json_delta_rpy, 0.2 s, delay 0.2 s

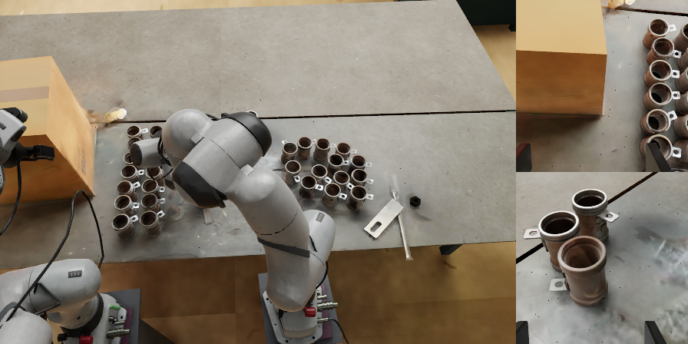R 543 -85 103, 50 -59 -64, -78 -63 -4, 88. L 346 370 383, 46 1 -89, 3 -100 1, 88. Camera -279 -165 1193, 53 -6 -84, -12 -99 0

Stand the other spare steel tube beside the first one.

{"right": {"position": {"x": -23.8, "y": 9.7, "z": 2.3}, "rotation": {"roll": 4.0, "pitch": 2.6, "yaw": -0.8}}}
